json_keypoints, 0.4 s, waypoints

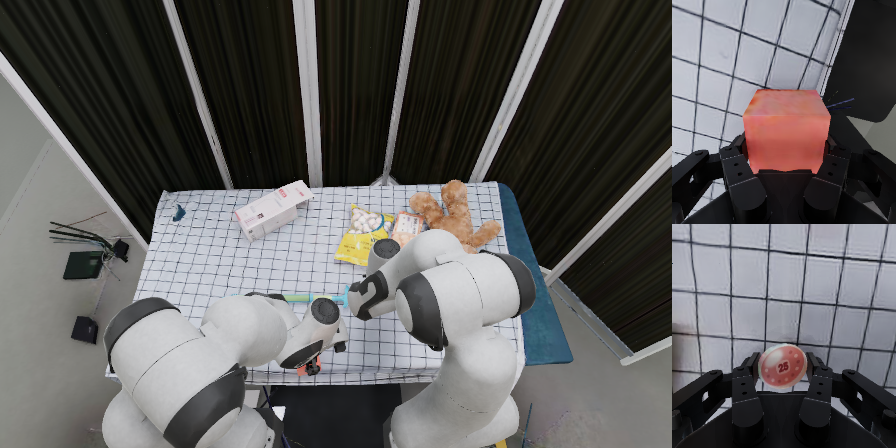R 392 -140 31, 0 0 -100, -100 -1 0, 46. L 201 78 55, -5 20 -98, -96 -27 0, 65. Camera -103 -13 1211, 56 0 -83, 0 -100 0
{"right": {"points": [392.1, -139.9, 150.8, 425.0, -139.7, 30.7, 358.7, -140.6, 30.9]}, "left": {"points": [207.3, 54.5, 172.9, 160.0, 67.1, 55.4, 241.9, 89.8, 55.5]}}

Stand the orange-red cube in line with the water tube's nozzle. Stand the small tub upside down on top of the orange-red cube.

{"right": {"points": [392.0, -139.8, 161.4, 404.7, -140.0, 41.4, 378.7, -140.3, 41.4]}, "left": {"points": [207.3, 54.6, 183.1, 179.1, 72.6, 65.7, 222.3, 84.6, 65.8]}}
